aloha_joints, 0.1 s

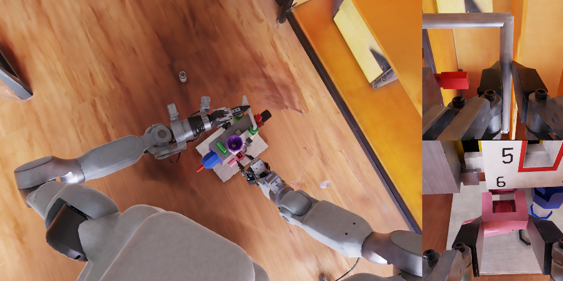R joints 1 49 -99 96 58 9 10, 357 2 154, 31 70 -64, 92 -39 1, 36. L joints 67 -47 6 -97 -119 7 23, 476 61 344, 74 -67 1, 0 1 100, 10. Camera 122 3 1427, 19 10 -98, 46 -89 0
[1.161, -0.826, 0.102, -1.694, -2.078, 0.124, 0.393, 0.10, 0.024, 0.848, -1.727, 1.681, 1.017, 0.162, 0.171, 0.35]

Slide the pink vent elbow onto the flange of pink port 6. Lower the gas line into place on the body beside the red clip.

[1.162, -0.825, 0.101, -1.692, -2.079, 0.126, 0.395, 0.21, 0.024, 0.848, -1.727, 1.681, 1.017, 0.162, 0.172, 0.00]
